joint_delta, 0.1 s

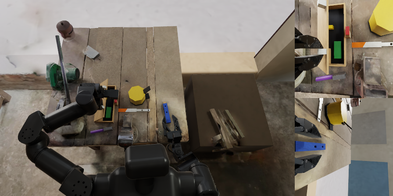R joints 34 -23 16 -130 -10 6 -18, 395 -152 100, 97 14 -21, 14 -99 0, 47. L joints -99 59 -98 -118 1 58 -85, 445 276 182, 1 6 -100, -100 2 -1, 16. Camera 17 -13 1265, 41 0 -91, -1 -100 0

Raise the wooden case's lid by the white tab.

R500500500500500500500499 L489547508521509440487494
